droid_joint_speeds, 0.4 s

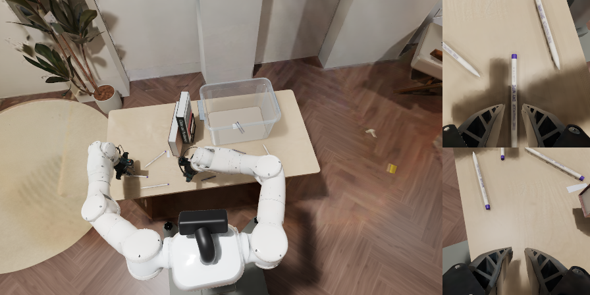R joints -8 -75 -19 -79 74 36 12, 441 123 70, 12 48 -87, 97 -23 0, 21. L joints 31 -42 -31 -42 6 -22 -84, 468 409 51, -4 -25 -97, -98 18 0, 19. Camera -114 -45 1360, 47 -2 -88, -6 -100 0

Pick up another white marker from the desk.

[0.00, 0.00, 0.00, 0.00, 0.00, 0.00, 0.00, 0.75, 0.02, 0.00, 0.01, -0.01, 0.00, 0.01, 0.03, 0.77]
